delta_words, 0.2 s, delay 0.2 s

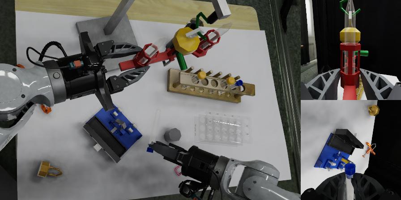R 332 816 126, -72 58 39, -63 -78 0, 12. L 224 624 256, 93 0 37, 37 0 -93, 29. Camera 924, 35 90 26, 93 -37 0

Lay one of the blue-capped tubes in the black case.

R left 21 down 7 near 8 tipaway 2 ccw 12 tipright 12 close 12 L right 0 close 28
